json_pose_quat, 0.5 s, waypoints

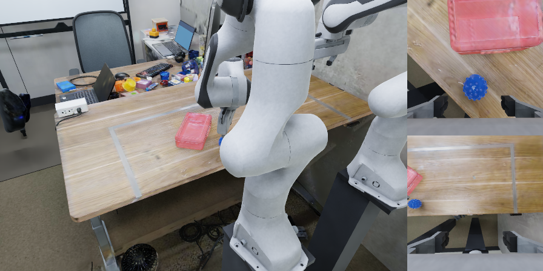R 327 -262 315, 1 0 -100, -4 -100 0, 78. L 390 114 103, 1 0 -100, 71 -71 1, 77. Camera -352 624 727, 71 -39 -59, -48 -88 0
{"right": {"position": [0.327, -0.262, 0.315], "rotation": [0.002, 1.000, -0.018, 0.004], "gripper": 0.078}, "left": {"position": [0.390, 0.114, 0.103], "rotation": [0.003, 0.924, 0.381, 0.006], "gripper": 0.077}}

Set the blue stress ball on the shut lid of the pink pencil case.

{"left": {"position": [0.396, 0.112, 0.094], "rotation": [0.000, 0.924, 0.382, 0.005], "gripper": 0.078}}
